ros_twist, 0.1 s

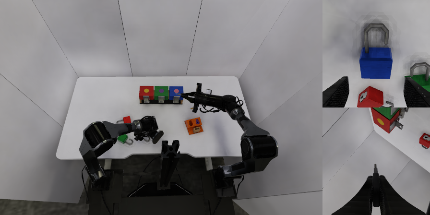R 359 -111 267, 45 82 -36, -75 12 -65, 7. L 235 112 79, 22 26 -94, -78 62 -1, 65. Camera -140 27 1003, 50 -2 -86, -1 -100 2

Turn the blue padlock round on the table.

right_twist: {linear: {x: 0.000, y: 0.000, z: 0.000}, angular: {x: 0.00, y: 0.00, z: 0.00}}
right_gripper: {position: 0.000}
left_twist: {linear: {x: 0.003, y: 0.005, z: 0.000}, angular: {x: -0.05, y: -0.01, z: 0.00}}
left_gripper: {position: 0.066}
